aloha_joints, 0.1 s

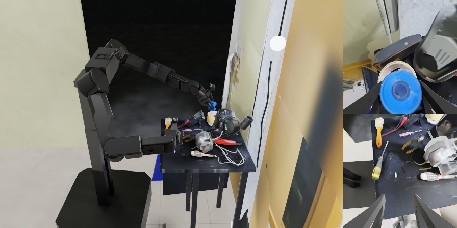R joints -38 45 34 -76 -64 73 55, 424 -223 177, 5 71 -71, 100 -7 0, 43. L joints 49 -30 -58 76 56 28 -39, 625 204 143, 74 -11 -66, -14 -99 1, 51. Camera 551 -1548 1251, -9 82 -56, 99 11 0
[0.848, -0.526, -1.019, 1.325, 0.972, 0.482, -0.685, 0.51, -0.661, 0.787, 0.598, -1.326, -1.114, 1.280, 0.961, 0.43]

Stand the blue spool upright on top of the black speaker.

[0.897, -0.485, -0.994, 1.187, 0.969, 0.412, -0.658, 0.39, -0.661, 0.787, 0.598, -1.326, -1.114, 1.280, 0.961, 0.44]
